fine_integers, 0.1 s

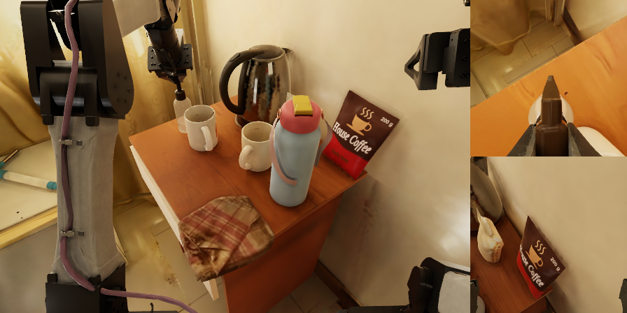R 271 -275 316, 85 0 -53, 0 -100 1, 90. L 551 186 165, 48 3 -88, 6 -100 0, 16. Camera -110 31 510, 72 1 -69, -1 -100 -3
27103,-27485,31642,27410,112,15229,8960,55068,18601,16494,-30288,-895,-7797,1550

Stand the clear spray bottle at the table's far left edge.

27105,-27483,31655,27406,114,15235,8960,55288,18393,17834,-30181,-896,-8271,5713
